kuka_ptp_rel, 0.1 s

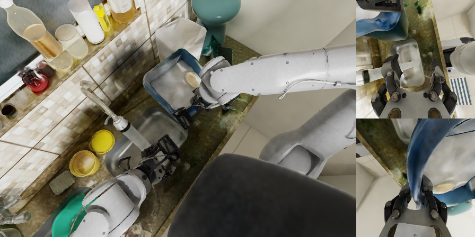R joints 101 -58 -77 -127 21 -32 53, 320 -273 249, 21 -6 -98, 95 -24 22, 9. L joints 3 -52 -30 -122 0 -22 -66, 288 -49 280, 0 -70 -71, -96 18 -19, 76. Camera 209 -5 869, 21 -26 -94, -79 -61 0

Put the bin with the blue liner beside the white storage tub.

R: PTP_REL {A1 -2.40, A2 -0.07, A3 0.97, A4 1.25, A5 -1.26, A6 -0.36, A7 -0.93}
R: GRIP(0.0)
L: GRIP(75.5)
